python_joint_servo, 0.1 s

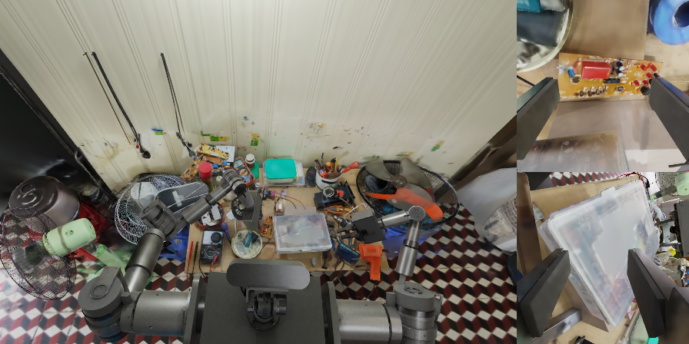R joints 121 -59 -79 -80 85 122 -145, 366 -343 203, -9 81 -58, 34 58 74, 34. L joints 22 91 147 62 -67 -93 43, 451 6 104, -3 -30 -95, 99 -11 0, 56. Camera -84 26 1330, 55 0 -83, 4 -100 3
right.servo_j([2.105, -1.034, -1.387, -1.395, 1.485, 2.134, -2.537])
right.gripper.move(0.034)
left.servo_j([0.375, 1.585, 2.568, 1.085, -1.166, -1.632, 0.748])
left.gripper.move(0.056)

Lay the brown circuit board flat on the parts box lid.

right.gripper.move(0.035)
left.servo_j([0.375, 1.585, 2.570, 1.086, -1.166, -1.631, 0.748])
